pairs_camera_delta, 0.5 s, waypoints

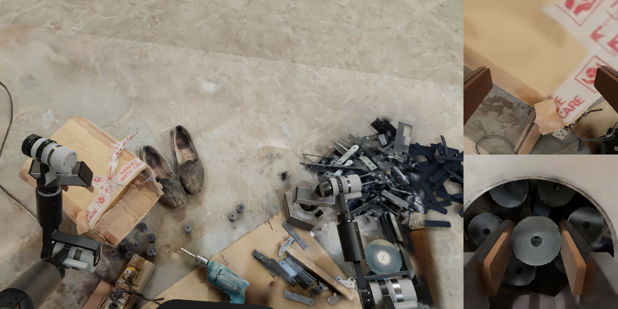R 293 184 1462, 1 27 96, 99 12 -5, 30. L -478 106 1186, 1 43 90, 100 4 -3, 74. Camera 1445, 1 -45 -89

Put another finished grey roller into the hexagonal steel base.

R: position x=+0 y=+0 z=+0 rotation rx=+0.0 ry=+0.0 rz=-0.1 grip=+15
